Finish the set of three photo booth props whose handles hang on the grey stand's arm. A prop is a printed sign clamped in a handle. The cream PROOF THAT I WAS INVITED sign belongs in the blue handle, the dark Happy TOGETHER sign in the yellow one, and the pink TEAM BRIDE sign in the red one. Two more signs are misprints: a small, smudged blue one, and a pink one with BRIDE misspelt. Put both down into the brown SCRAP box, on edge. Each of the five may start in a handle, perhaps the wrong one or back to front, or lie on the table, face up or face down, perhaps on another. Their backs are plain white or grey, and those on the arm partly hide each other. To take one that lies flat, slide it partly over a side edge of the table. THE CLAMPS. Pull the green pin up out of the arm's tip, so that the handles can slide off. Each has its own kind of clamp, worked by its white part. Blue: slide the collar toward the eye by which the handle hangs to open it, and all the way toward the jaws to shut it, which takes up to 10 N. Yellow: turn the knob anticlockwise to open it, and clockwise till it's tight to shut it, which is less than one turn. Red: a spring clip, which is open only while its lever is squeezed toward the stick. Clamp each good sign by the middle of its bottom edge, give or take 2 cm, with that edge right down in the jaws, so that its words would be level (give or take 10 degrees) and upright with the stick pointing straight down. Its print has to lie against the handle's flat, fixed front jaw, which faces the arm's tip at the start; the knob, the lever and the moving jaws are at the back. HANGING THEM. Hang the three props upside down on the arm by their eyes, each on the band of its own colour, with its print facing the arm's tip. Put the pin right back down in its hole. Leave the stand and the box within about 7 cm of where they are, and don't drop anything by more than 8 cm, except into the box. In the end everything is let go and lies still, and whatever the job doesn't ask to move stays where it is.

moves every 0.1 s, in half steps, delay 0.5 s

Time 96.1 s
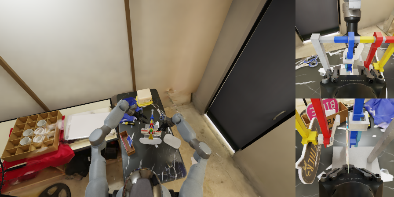C548 R526814415442581504506500600003e597736329 L502779420571570495493499400047e417716341

hold
hold
hold
hold
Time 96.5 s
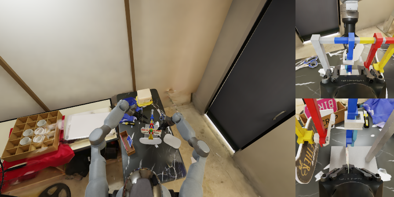C548 R526815417442582504506500600003e595735331 L503779420571570495493500400047e417715341

hold
hold
hold
hold
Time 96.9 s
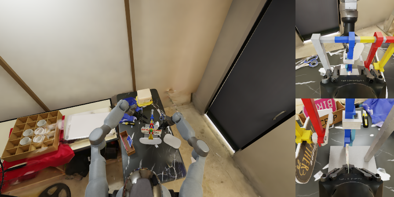C548 R527815418442582504506500600003e594734331 L502779420571570495493500400047e417715341

L518516499
L531528498
L535532493
L525524497
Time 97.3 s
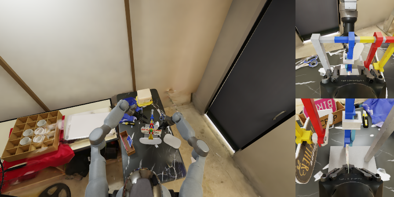C548 R526815418442582504506500600003e594734331 L502779420571570495493499400047e418714341

L518520499
L514518498
L512516498
L510514497
L510514497
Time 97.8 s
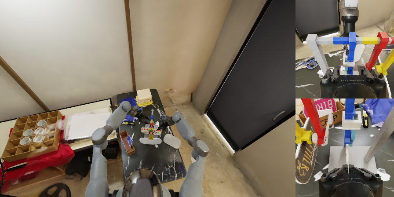C548 R526815418442582504506500600003e594734331 L508783420571570495493500400047e421716342

L508512497
L508512497
L508512499
L506510499
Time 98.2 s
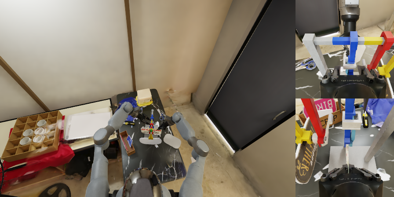C548 R526815418442582504506500600003e594734331 L511786420571570495494500400047e423718342

L502504498500500500460
L500504498500500502460e498492502
L500504498500500502463e500492502
L498502498500500502463
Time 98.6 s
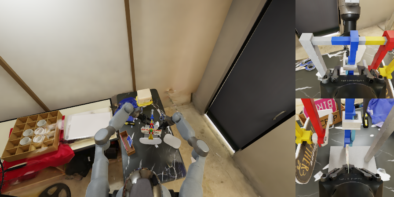C548 R526815418442582504506500600003e594734331 L512788420571570495494500400047e424719342

L500502498500500500463
hold
hold
hold
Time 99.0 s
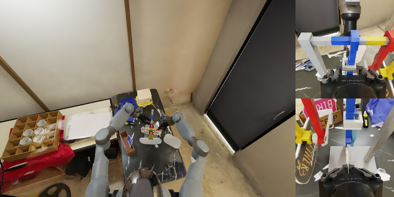C548 R526815418442582504506500600003e594734331 L513788420571570495494500400037e425718342

hold
hold
hold
R502498500
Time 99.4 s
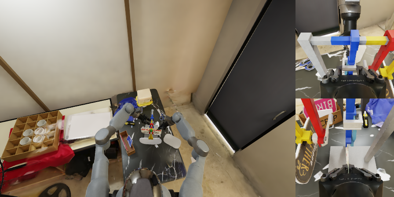C548 R526815418442582504506500600003e594734331 L513788420571571495494500400037e425718342

R504498503500500498499
R504494503
R504490501
R502488498
R502488500
R502486500
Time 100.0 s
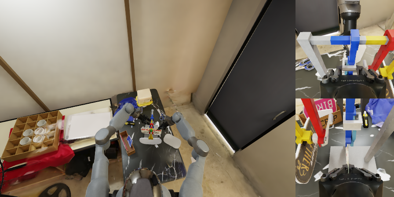C548 R526815418442582504506500600003e594734331 L513789420571571495494500400037e425718342

R502486500
R502492500
hold
Re502490502
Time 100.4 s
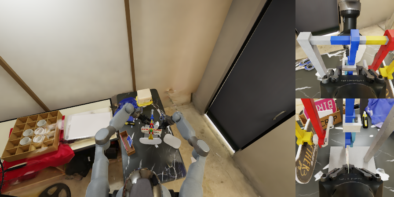C548 R527813418443582504506500600003e594733331 L513789420571571495494500400037e425718342

Re502490502
R504500501
hold
hold
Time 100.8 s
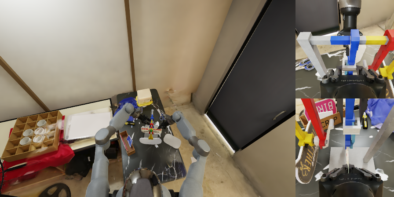C548 R527811418443582504506499600003e595732331 L513789420571571495494500400037e425718342

hold
hold
R500496500
R500494500
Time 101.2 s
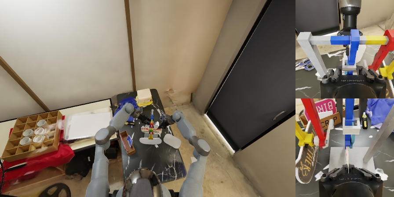C548 R527811418443582504506499600003e595732332 L513789420571571495494500400037e425718342

R500496502
R500496500
hold
R498496498
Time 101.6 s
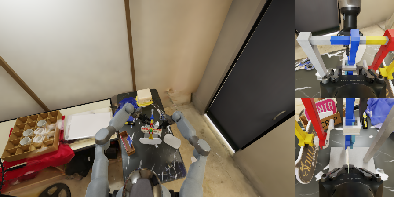C548 R527811418443582504506500600003e595731332 L513789420571571495494500400037e425718342

R500496498
R500494500e501486504
R500494500e501486504
R502496500
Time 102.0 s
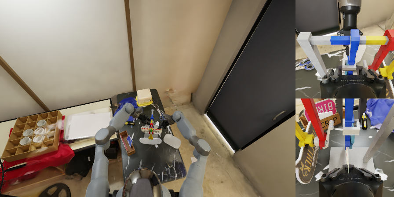C548 R527810418443582504506499600003e596731332 L513789420571571495494500400037e425718342

R500500500
hold
hold
hold
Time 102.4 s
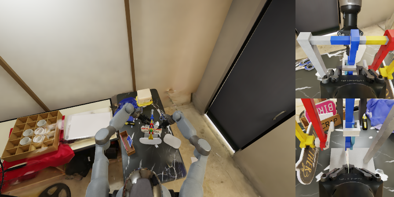C548 R527809418443582504507500600003e596730332 L513789420571571495494500400037e425718342

L500510500
L500520500
L500528500
L500530500
L498528500
L498526500
L498526498
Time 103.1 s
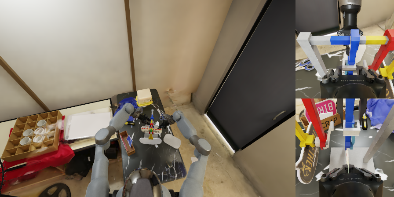C548 R527809418443582504506500600003e596729332 L513789420571570495494500400037e425718342

L498522498
L498520498
L496522497
L496522497
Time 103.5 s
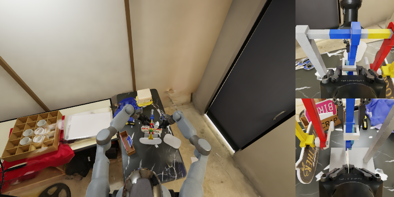C548 R527809418443582504506500600003e596729332 L513793420571570495493500400037e426720342

L496522497
L496520497
L496514497
L496512497
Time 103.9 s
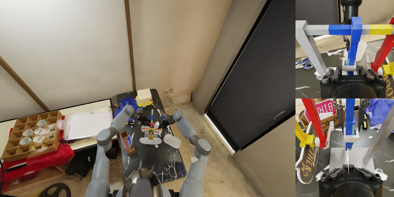C548 R527809418443582504506500600003e596729332 L513795420571570496494500400037e427721342

L496510497
L496510497
L496510497
L496510497
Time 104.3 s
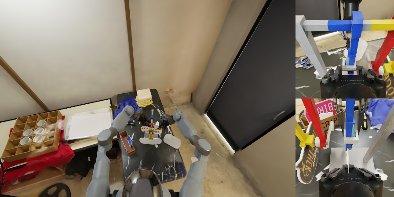C548 R527809418443582504506500600003e596729332 L513797420571570496494500400037e428722342

L498506498
L498506498
L498508498
L498510498
L498510498
L498510498
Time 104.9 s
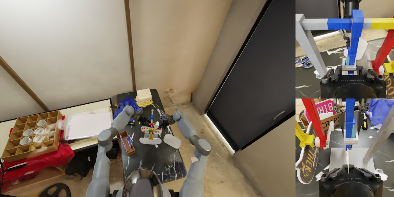C548 R527809418443582504506500600003e596729332 L513798420571570496494500400037e428722342

L498510498
L498510498
L498510498
L498510498
L498510498
L498510498
L498506498
L498504498
L498504498500500502514
L498504498500500502513
L498504498500500500511
L502492502
L501492504
L502492502
L502494502
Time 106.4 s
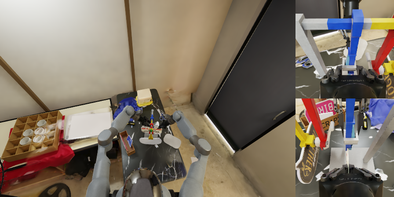C548 R527809418443582504506500600003e596729332 L513798420570571495494500400042e428722342

L502496502
hold
L478478501
L457458502
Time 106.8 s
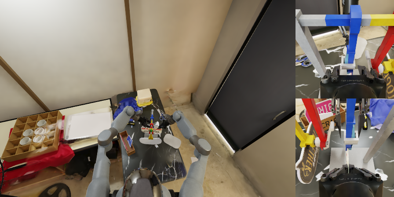C548 R527809418443582504506500600003e596729332 L513799420570571495494500400048e428723342

L443448506
L468468499
L484472484500500488477
L486468468499498476477
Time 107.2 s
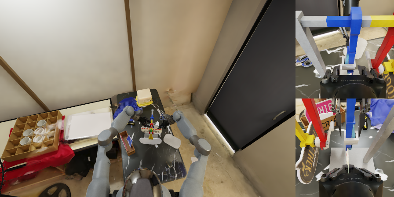C548 R527809418443582504506500600003e596729332 L512798420571571495494500400049e427722342

L483470461503494468483
L501474452503494464500
R501500508e493488509 L508476443501496462500
R502500516e484486514 L506474446501496462500
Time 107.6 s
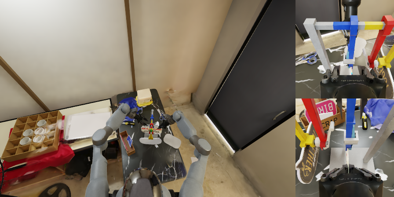C548 R527809418443582504506500600003e596729332 L504789420572569496494500400046e418719340

R507500521 L501474450503496462500
R507500521 L503474450503496462500
R505500521 L501476450501494464500
R503502521 L501474452501494464500
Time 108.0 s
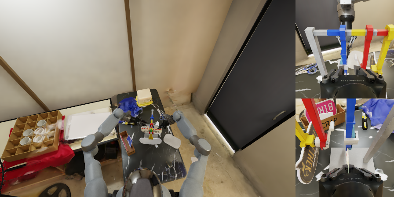C548 R527809418443582504506500600003e596729332 L501783414586550501500503400026e402725332

R504502513 L499474451501494462500e477554446
R505502505 L499476451501494462500e485556447
R506500501 L499476453501494462500
L498474455503494464500
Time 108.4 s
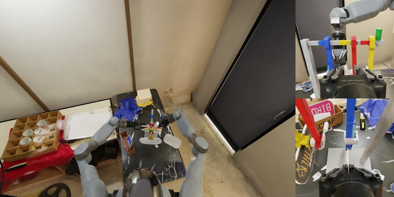C548 R527809422443582504506500600003e592727335 L501777405597524506505504400026e392734321

L500488472501496480500
L499490476501496482500
L497478475501496476500
L498492469499498478500e509542465
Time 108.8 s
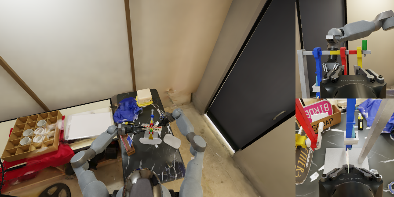C548 R527809424443582504507500600003e589727336 L501771396599496511511504401026e387744311

L501494480502498488500e510534473
L500492486501498490500
Re499488504 L500488486502498488500
Re499488504 L503494482500498488500
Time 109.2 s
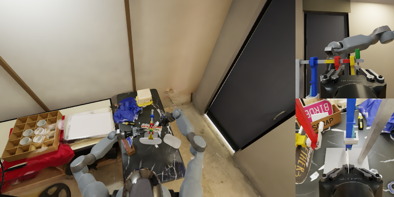C548 R527809424443582504506500600003e589727336 L500766390596478515516503401026e387750305

L502494484499500490500e513530478
L502492488501500490500e517532478
L499492490501498490500
L499498490499498492500
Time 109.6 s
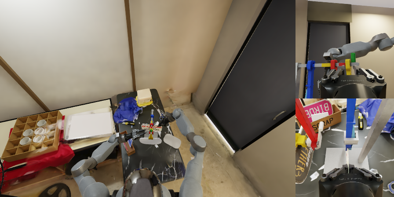C548 R527809424443582504506500600003e589727336 L500765386593468517518502402026e388756300

L501498490499500494500
L503498492e512518486
L501498496e510516487
hold
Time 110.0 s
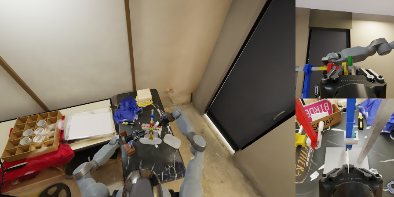C548 R527809424443582504506500600003e589726337 L500763384590461517519501402026e390761296

L503500496
L503502494
hold
hold
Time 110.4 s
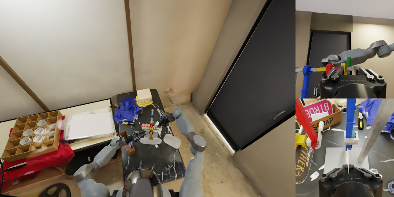C548 R527809424443582504506500600003e589726337 L500763383589458518520500402026e392763294

hold
hold
hold
R498500500500500500525 L508496499500484500500
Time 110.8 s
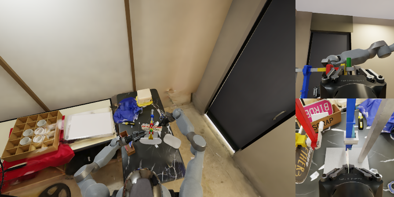C548 R527809424443582504506500600003e589726337 L500762382589458518520500402026e392764293

R498500500500500500525 L517492496500470500500
R500502500500500500520 L522486485500468498500e492526430
R500502498500500500505 L525480483502468498500e507536426
R516478498 L521476493501472496500
R531458496 L521476497501482496500
R534450501 L518482501500486498500
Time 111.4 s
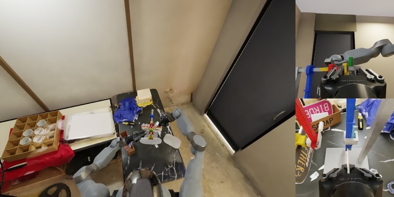C548 R527809424443582504506500600014e590725337 L501763384587459526528500404026e391764290

R518472501 L510490501500492498500e524526473
R512478500 L510490501e531528478
R512476498 L509492509
R516474500 L511492510
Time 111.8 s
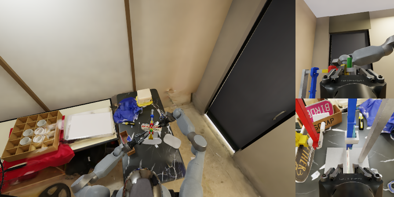C548 R529806423443582504506500600026e591725336 L505761382580458543548500412026e391769278

R512480498 L509494509
R510484497e506480501 L507496509e521516493
R508486499e504480503 L507500507e524518489
R510492501 L503498505
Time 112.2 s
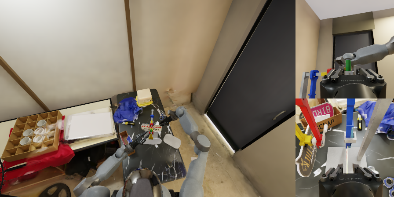C548 R534800423443582504506499600026e595721335 L508758382577457547552500415026e395773275

R506492499 L501500506
R506490499 L503498507
R508490499 L505498507e517512494
R504494499 L503500505e518512490
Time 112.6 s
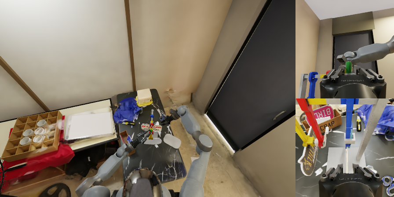C548 R536796423442582504507500600026e597719335 L510757383577457547552501414026e398775275

L500502502498500500474
L498502502500500500474
L500500502500500500483
L500500502500500500485
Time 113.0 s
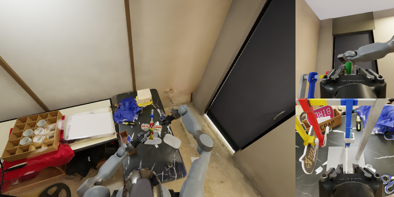C548 R537794423443582504506499600026e598717334 L511756384577457547552501414026e400776274

L500500502500500500485
L500500502500500500485
hold
hold
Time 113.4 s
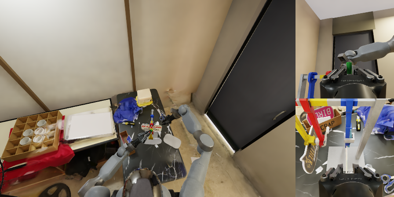C548 R538794423443582504506499600026e598717334 L511756384577457547552500414015e401778274

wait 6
L500478500
L500456500
L483434492495498505490
L468428483488496512490
L453436473483496520490e425454459
L453448459481496521490e422444454
L470466469488498512490
L480484469488498514490
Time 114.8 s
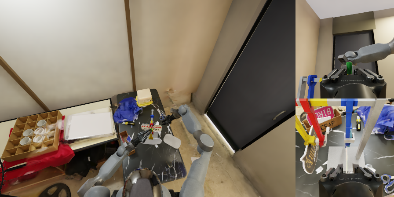C548 R538794423443582504506499600026e598717334 L511752385578459548552499415015e399776273

L471506474479494523490
L474516470476494525490
L488532470477494523490
L498554473477494523490
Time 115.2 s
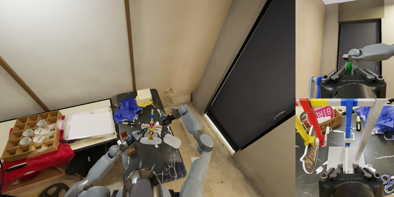C548 R538794423443582504506499600026e598717334 L501743381580477555556495417015e385767267

L501560476479494523490
L503544482486496516490e503504494
L508544485488496512490e510512497
L508560489484492516490
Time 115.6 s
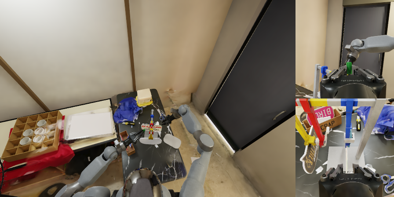C548 R538794423443582504506499600026e598717334 L496746377579499561561490421015e376758263

L510562485484494516490
L512556486486496514490
L512566488484494516490e507504525
L514570488484494516490e505502533
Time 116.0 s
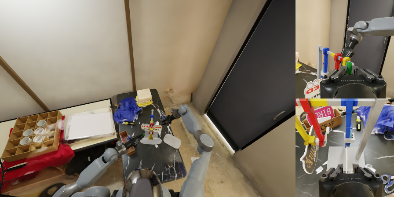C548 R538794423443582504506499600026e598717334 L495758374575519564566488426015e374756263

L512570486484496516490
L512572488484494516490
L512572490484492516490
L512572490484494516490e514504546
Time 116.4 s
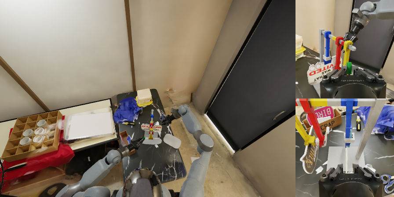C548 R538794423443582504506499600026e598717334 L496771372568535564571487431015e377759265

L509572491483494518490e498480568
L505574493483494520490
L510574489483494518490
L510574489483494518490
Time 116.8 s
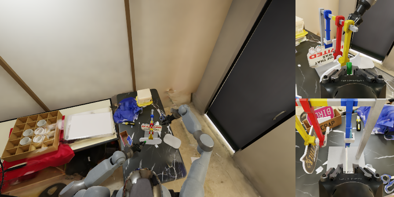C548 R538794423443582504506499600026e598717334 L498786370560550562576488436015e381762271

L508574489483494518490e523492564
L507574491483494518490
L507574493483492518490
L507574491483492518490
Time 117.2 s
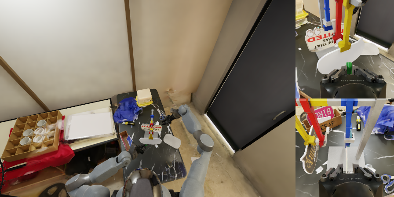C548 R538794423443582504506499600026e598717334 L500801368550565558581490442015e384762282

L507574493483494518490e542502548
L505576493483494518490e544502547
L503572496486492516490
L501546496491496509490
